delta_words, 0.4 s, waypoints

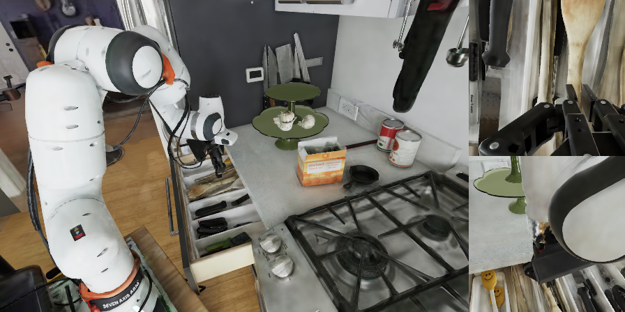R -135 633 805, -6 100 -2, -39 0 92, 13. Camera 584, -6 56 83, 99 11 0

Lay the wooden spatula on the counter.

R left 5 down 36 away 4 tipaway 7 cw 2 tipright 7 open 19
